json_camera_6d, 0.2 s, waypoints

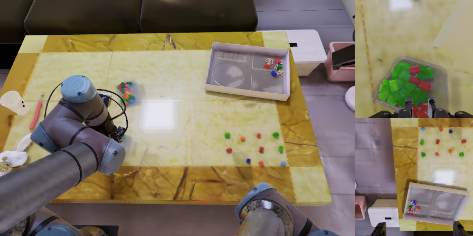R 384 -117 535, 5 1 100, -100 0 5, 87. L -233 77 874, 4 49 87, 99 12 -11, 23. Camera 857, -4 -49 -87
{"right": {"position": [0.384, -0.117, 0.535], "rotation": [0.005, 1.000, -0.007, -0.998, 0.005, 0.055], "gripper": 0.087}, "left": {"position": [-0.233, 0.077, 0.874], "rotation": [0.156, -0.864, 0.479, 0.987, 0.118, -0.109], "gripper": 0.023}}

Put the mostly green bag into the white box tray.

{"right": {"position": [0.384, -0.117, 0.535], "rotation": [0.005, 1.000, -0.007, -0.998, 0.005, 0.055], "gripper": 0.087}, "left": {"position": [-0.234, 0.090, 0.896], "rotation": [0.167, -0.862, 0.478, 0.985, 0.127, -0.114], "gripper": 0.024}}
